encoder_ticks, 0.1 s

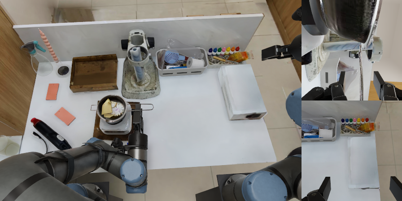R joints -72 -54 -113 -78 83 16, 369 -363 401, 45 1 -89, -1 -100 -2, 87. L joints -122 -92 -154 -112 -119 86, 342 83 132, 100 -6 2, -1 7 100, 45. Camera -31 48 954, 44 -2 -90, -6 -100 -1
1224,1435,764,1166,2992,2227,87,657,1001,291,770,696,3028,45

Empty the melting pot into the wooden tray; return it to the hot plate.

1224,1435,764,1166,2992,2227,87,659,998,293,772,698,3029,44
